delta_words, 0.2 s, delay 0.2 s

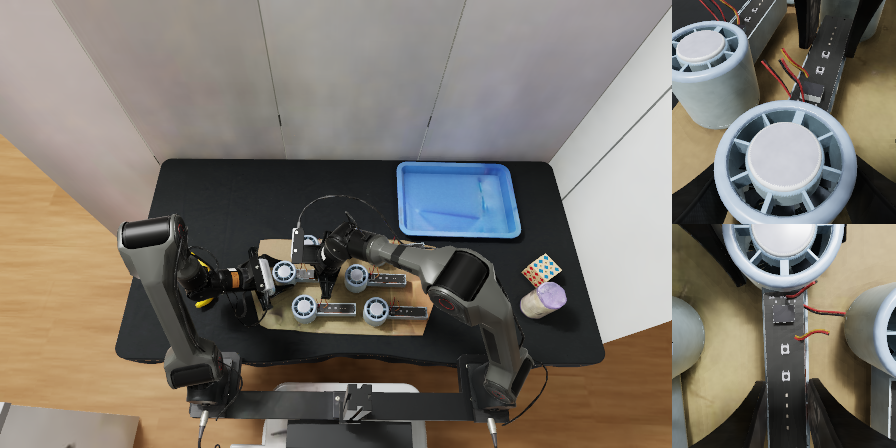R -40 957 358, -25 97 4, 3 -3 100, 20. L -130 984 362, 80 53 29, 31 4 -95, 59. Camera 1013, 0 89 46, 100 0 0

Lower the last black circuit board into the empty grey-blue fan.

R down 1 tipaway 0 close 4 L right 0 close 41
